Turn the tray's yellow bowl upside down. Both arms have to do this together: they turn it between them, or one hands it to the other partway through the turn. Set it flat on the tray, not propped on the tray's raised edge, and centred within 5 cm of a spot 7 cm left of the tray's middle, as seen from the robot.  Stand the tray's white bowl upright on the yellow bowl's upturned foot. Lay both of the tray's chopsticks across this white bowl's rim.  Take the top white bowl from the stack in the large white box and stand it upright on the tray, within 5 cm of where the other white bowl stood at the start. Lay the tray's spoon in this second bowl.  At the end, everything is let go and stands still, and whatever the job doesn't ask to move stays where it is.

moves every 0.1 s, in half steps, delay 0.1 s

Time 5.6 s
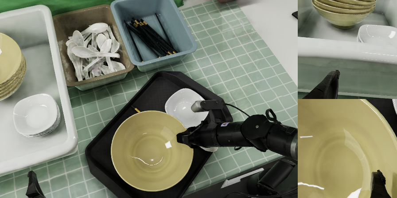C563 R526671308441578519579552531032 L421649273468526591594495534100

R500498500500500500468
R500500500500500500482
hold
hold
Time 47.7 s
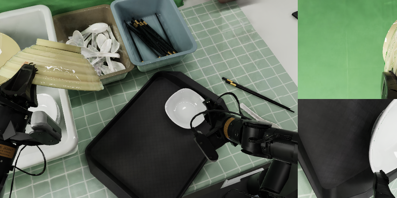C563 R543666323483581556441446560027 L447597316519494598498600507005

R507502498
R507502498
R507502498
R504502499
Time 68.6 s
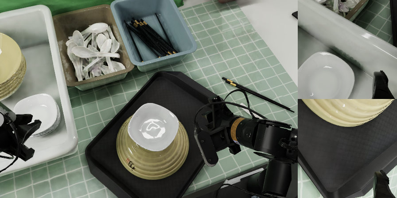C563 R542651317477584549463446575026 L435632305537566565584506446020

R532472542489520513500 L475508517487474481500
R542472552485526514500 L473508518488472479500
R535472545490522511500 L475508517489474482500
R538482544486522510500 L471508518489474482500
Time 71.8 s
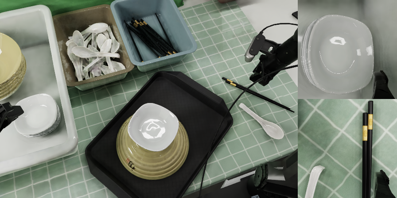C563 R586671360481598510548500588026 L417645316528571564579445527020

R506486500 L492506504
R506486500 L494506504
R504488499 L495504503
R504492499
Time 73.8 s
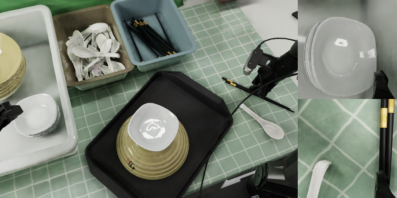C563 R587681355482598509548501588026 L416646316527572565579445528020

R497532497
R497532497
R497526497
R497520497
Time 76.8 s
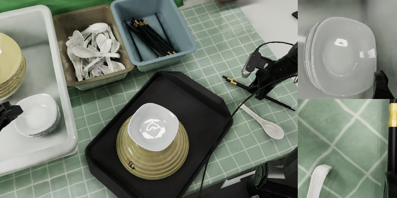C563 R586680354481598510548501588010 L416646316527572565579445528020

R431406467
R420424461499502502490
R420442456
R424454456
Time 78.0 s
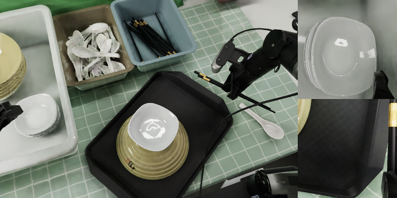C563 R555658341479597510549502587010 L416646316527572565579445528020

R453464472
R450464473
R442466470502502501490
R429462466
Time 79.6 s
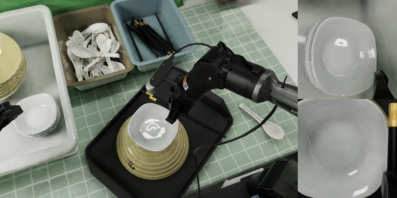C563 R517650321480598507550504586010 L416646316527572565579445528020

R442496483503504503490
R453500489503504503490
R461506491
R464508494
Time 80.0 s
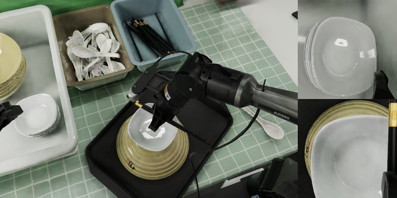C563 R508651317480598507551505586010 L416646316527572565579445528020

R468506496
R473502499
R478498501
R482500503
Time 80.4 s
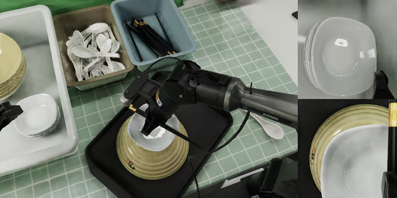C563 R504654315480598507552505586010 L416646316527572565579445528020

R486504504
R486508504
R491508503
R495506503
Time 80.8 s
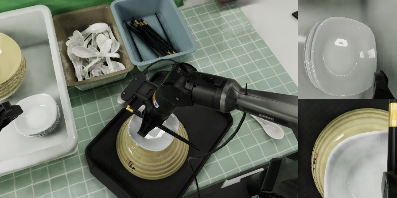C563 R502655315479598507552505585010 L416646316527572565579445528020

R497502503
R497500503
R497498503
hold
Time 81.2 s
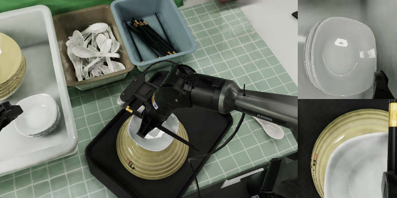C563 R502655315479597508552504585010 L416646316527572565579445528020

hold
hold
hold
R500500500500500500518
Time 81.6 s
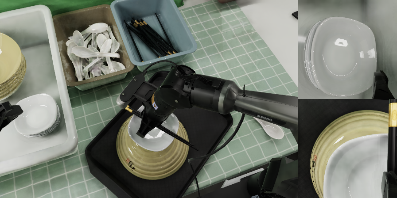C563 R502655316479597509552503585010 L416646316527572565579445528020

R500500500500500500518
R500500500500500500513
hold
hold
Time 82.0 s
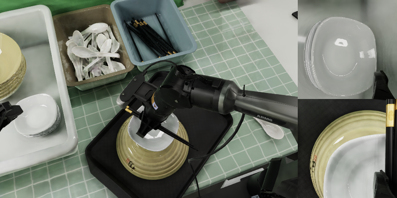C563 R502655316479597509552503585026 L416646316527572565579445528020

hold
R503492499
R504484499
R509466497502496501500
R515450494504492501500
R518446491508480503500
R518448489511470504500
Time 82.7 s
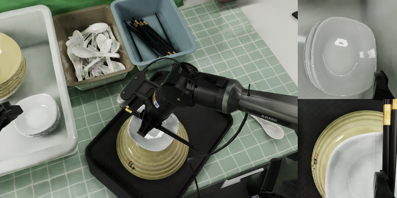C563 R503651315478597510550503587026 L416646316527572565579445528020

R516456489518460504500 L493506502
R515462488520456504500 L484514503
R515468486520452503500 L464532507
R515474486523452501500 L448544512
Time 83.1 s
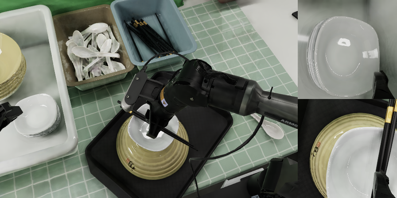C563 R504645314473596513532496595026 L414648316527572564579445528020

R512480489516466501500 L456532511
R509482491514470503500 L458538513
R508482494514472503500 L461540515504498501500
R508480494516472503500 L460546514
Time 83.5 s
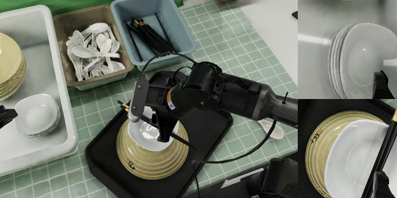C563 R505642313470594515511488599026 L407656318527572564578445529020

R506484494511480504500 L471532511
R504484495511482504500 L482528511
R504486495509482503500 L489524509
R506486496509482503500 L492526510
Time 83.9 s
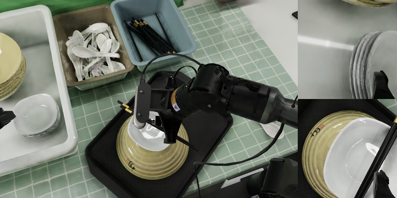C563 R506641312468593517501482598026 L403662319526572564578445529020

R506486496509484503500 L494524506
R504488495508486503500 L496522505
R503490497506490502500 L499516502
R503490497506490502500 L504514501
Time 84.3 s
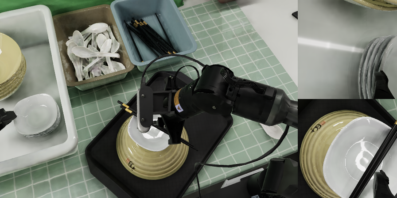C563 R506640312466592518494479598027 L401666321525572565579446529020

R503490497505492504500 L508516501
R503490497505490504500 L510518501
R503490497505492504500 L508516501
R503490497503494503500 L508510501
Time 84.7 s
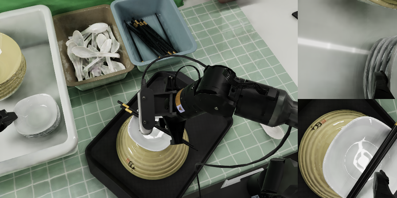C563 R506639311465592518490477597027 L401668321525572565578446530020

R501492496 L511506499
R501492498 L511504499
R501494498 L511504499
R501494498 L508502501
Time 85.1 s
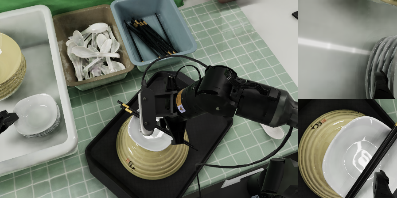C563 R506639311465592519489476596027 L402668321525572565578446530020

R501494498 L504500499
R501496498
hold
hold
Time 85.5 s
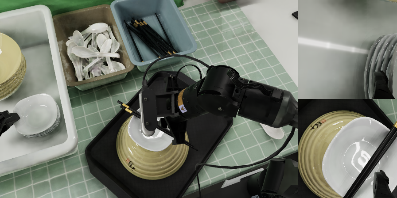C563 R507638311464591519488475596027 L402669321525572565578445529020

hold
hold
L500500500500500500479
L500500500500500500480
L500500500500500500493
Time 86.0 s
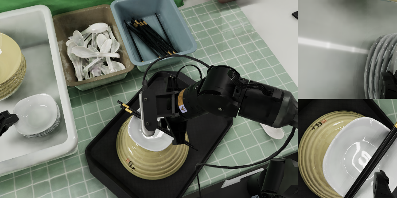C563 R507638311464591519488476596027 L402669321525572565578445529004

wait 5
R501498498504496499500 L500492500
R503496497506492500500 L500484500
R506492496513482498500 L501456498
R508488494520472498500 L503428497
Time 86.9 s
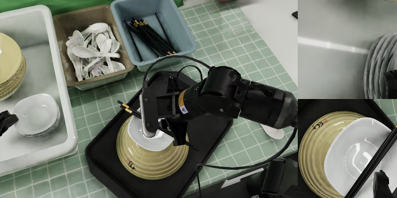C563 R507638310463591519485474595027 L402668320525572564578446530004

R509486492524470497500 L505404497
R510488495524470497500 L508396496
R508488496524472497500 L506396494
R506492500517480499500 L504426495
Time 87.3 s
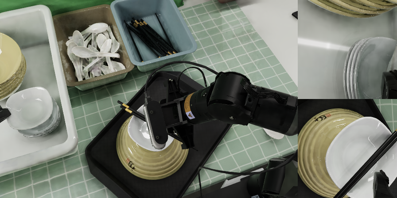C563 R508635308460589522469464588027 L403653320525572565579446529004

R507492498517480499500 L513428494
R508490496520476498500 L520422490500502500497
R508488496522474497500 L522416490
R508488496524472497500 L547428490502510501497
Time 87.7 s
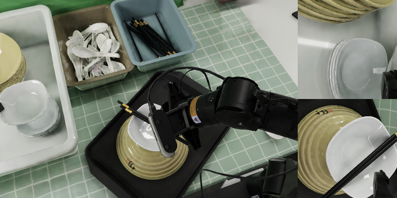C563 R509634307457587525459456580027 L405643319525572565579446529004

R508488496524472497500 L569446489500514500497
R508488496524474497500 L573460489500516500497
R508488496522474497500 L578472486501516498497
R509488497522476497500 L583482485501516498497
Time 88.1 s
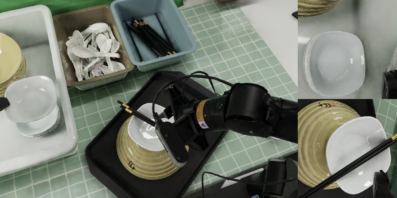C563 R510632305453584528447448567027 L415636318530572563582446522003

R509490497522474497500 L592490484498518499497
R506492500518480497500 L570490487498512499497
R504492499519482500500 L567490489500512500497
R505492497520480498500 L573490489500514500497
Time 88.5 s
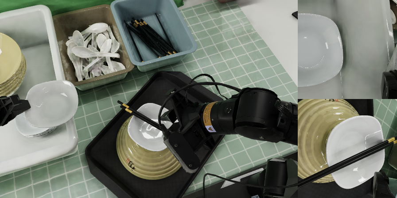C563 R511630304450582529439443555027 L429635316537572559583446514003

R507490498522478499500 L584490488502516501497
R506492500518482497500 L563490494502510501497
R506492500520482498500 L561490495502510501497
R507492498520480498500 L567490495502510501497
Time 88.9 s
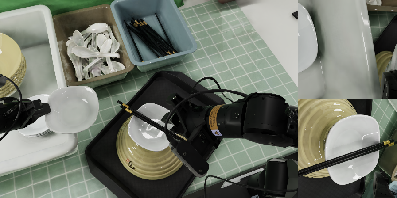C563 R512629303448579531434439544027 L441635314543572554584445507003

R507490498522478497500 L578488492504514501497
R504492499520482498500 L561488493504510501497
R504492499518484497500 L561488495504510501497
R506492500517484499500 L567490495502510501497
